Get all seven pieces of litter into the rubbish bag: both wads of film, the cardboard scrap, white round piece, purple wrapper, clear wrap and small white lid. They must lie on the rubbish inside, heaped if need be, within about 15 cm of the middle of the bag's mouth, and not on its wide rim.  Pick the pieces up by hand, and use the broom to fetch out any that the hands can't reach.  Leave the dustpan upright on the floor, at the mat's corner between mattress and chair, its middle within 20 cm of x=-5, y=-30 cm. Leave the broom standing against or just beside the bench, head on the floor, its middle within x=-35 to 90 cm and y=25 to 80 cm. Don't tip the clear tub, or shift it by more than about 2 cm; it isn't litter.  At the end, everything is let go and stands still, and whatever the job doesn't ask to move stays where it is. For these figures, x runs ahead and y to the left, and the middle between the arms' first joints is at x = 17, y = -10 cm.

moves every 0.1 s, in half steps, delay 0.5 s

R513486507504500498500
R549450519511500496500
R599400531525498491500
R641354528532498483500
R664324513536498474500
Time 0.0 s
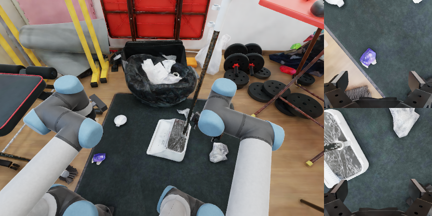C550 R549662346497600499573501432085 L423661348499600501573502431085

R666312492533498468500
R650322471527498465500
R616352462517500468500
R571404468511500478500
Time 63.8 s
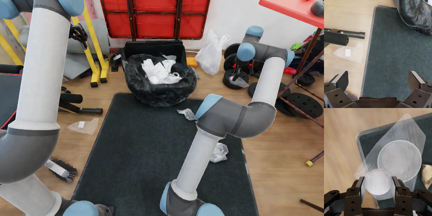C550 R613660451502600503468504405036 L409589404502598517600497506085

hold
R475508513502492499490
R408526548502472499490
R313550588504442498490
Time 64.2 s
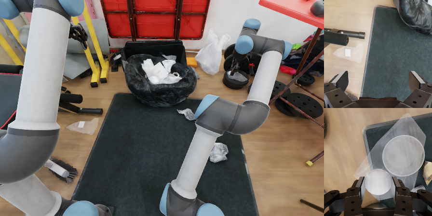C550 R611656456502600503473504404036 L409589404502598517600497506085

R223570614503416496490
R300550577504440498490
R272558567504434498490
R230566556505424497490
R263558545504434495490
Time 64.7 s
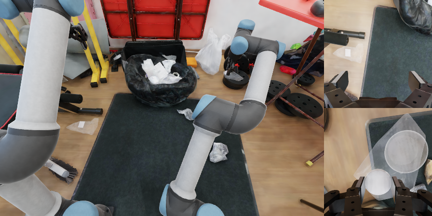C550 R601659461502600504484505401036 L409589404502598517600497506085

R285552523503444496490
R305548510504448498490
R302546508504448498490
R410522499502476499490
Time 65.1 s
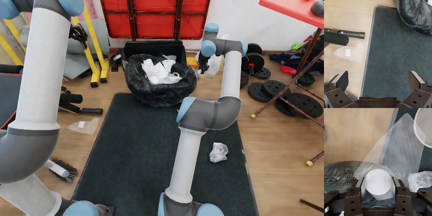C550 R558670476501600507528507404036 L409589404502598517600497506085

R478508501
hold
hold
hold
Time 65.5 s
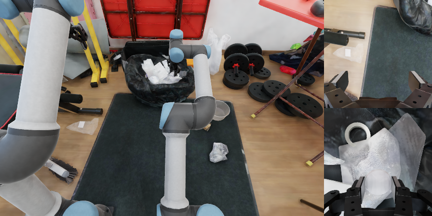C550 R515680481500600510563508423036 L409589404502598517600497506085

hold
R500514500
R500526500
R502532499
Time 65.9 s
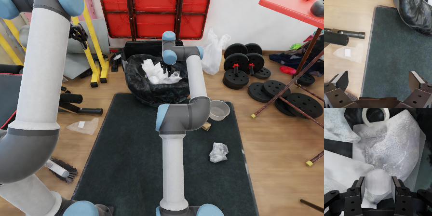C550 R508681481499599510568508427036 L409589404502598517600497506085

R501526497
R501524497
R500522500
R500522500
R500522500
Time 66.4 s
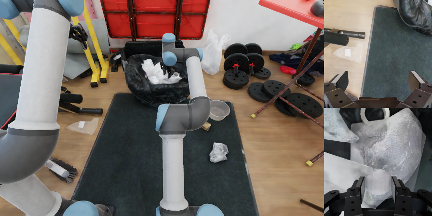C550 R508685481499600510568508427036 L409589404502598517600497506085

R502514499
hold
R500490500
R500490500500500500518
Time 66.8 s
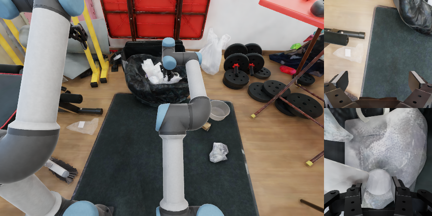C550 R508691481499600510568507427036 L409589404502598517600497506085

R500490500500500500518
R500492500501500502518
R500494500503500501509
R500494500
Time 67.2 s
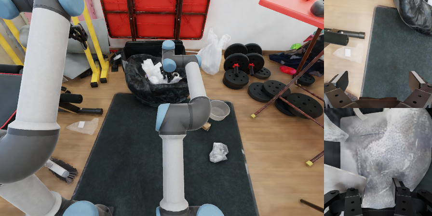C550 R508695481499600510568507427036 L409589404502598517600497506085

R503492501
R502490499
R502490499
R500494500
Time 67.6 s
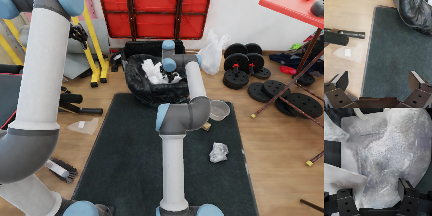C550 R508695481499600509568507427054 L409589404502598517600497506085

R501494502
R501494502
R495470491
R489448483
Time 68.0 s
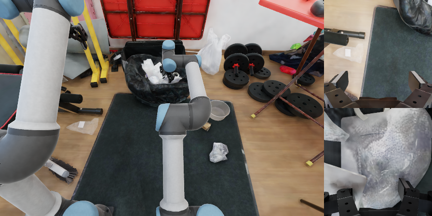C550 R508695481499600510568508427054 L409589404502598517600497506085

R495428462500500500507
R504424448500500500507
R517420431500500500515
R524420428502502499510
R530422422502502499518
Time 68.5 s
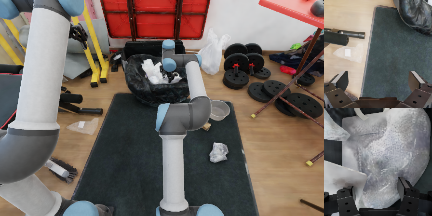C550 R508692480499599510568508427054 L409589404502598517600497506085

R530420420502500499510
R530422420501500502514
R530422420501500502505
R531424419
